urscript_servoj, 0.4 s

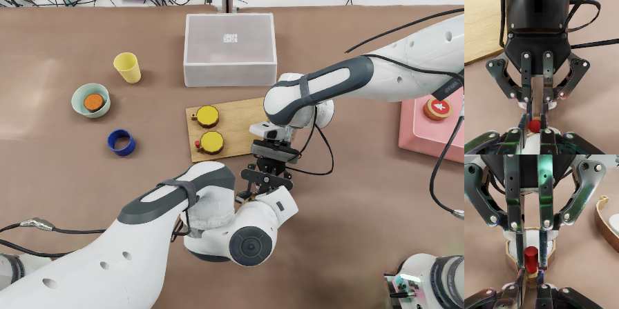R joints 8 46 34 -114 22 119 -140, 234 -100 20, -79 22 -58, 27 96 0, 14. L joints -113 40 37 -117 9 163 -78, 218 -95 57, 48 -14 -87, -28 -96 0, 13. Camera 19 -15 867, 37 1 -93, 0 -100 0
servoj([0.1384, 0.7990, 0.5855, -1.9882, 0.3846, 2.0747, -2.4396]) # right
rq_move(213) # right
servoj([-1.9730, 0.7043, 0.6459, -2.0429, 0.1516, 2.8508, -1.3603]) # left
rq_move(215) # left

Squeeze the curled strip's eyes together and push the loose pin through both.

servoj([0.1393, 0.7962, 0.5847, -1.9848, 0.3862, 2.0698, -2.4381]) # right
rq_move(145) # right
servoj([-1.9597, 0.7303, 0.6297, -2.0281, 0.1463, 2.8555, -1.3683]) # left
rq_move(255) # left
